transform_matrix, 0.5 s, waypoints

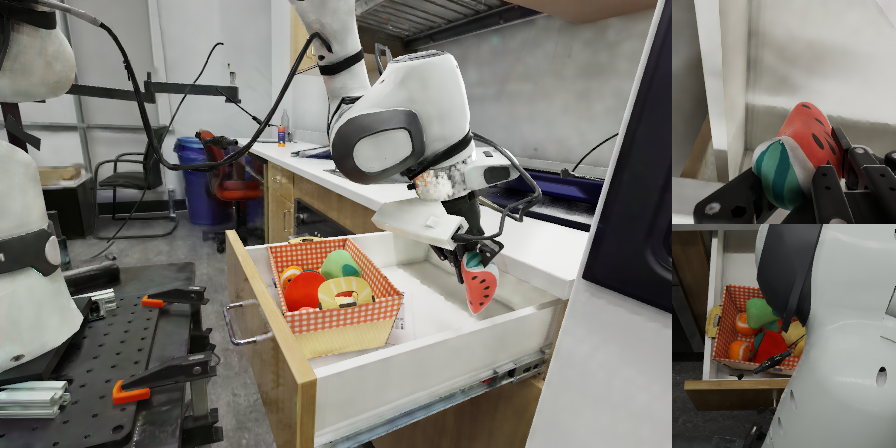R 624 -88 155, 43 4 -90, -23 97 -7, 12. Camera 240 -469 387, 35 89 -29, 94 -35 5
matrix: -0.873 -0.228 0.431 0.624 -0.235 0.971 0.040 -0.088 -0.428 -0.067 -0.902 0.155; gripper: 0.012

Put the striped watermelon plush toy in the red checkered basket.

matrix: -0.840 -0.541 0.047 0.574 -0.539 0.841 0.053 -0.071 -0.068 0.019 -0.997 0.254; gripper: 0.000
